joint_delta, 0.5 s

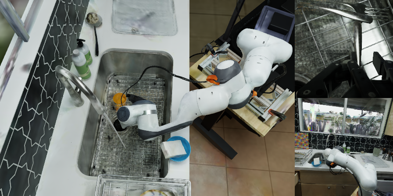R joints 19 72 -53 -78 43 102 -59, 568 -219 53, -43 -5 -90, -34 93 11, 33. Camera 925 188 1346, -31 -34 -89, -74 67 0

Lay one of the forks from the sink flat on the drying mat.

R483519504529501496510467
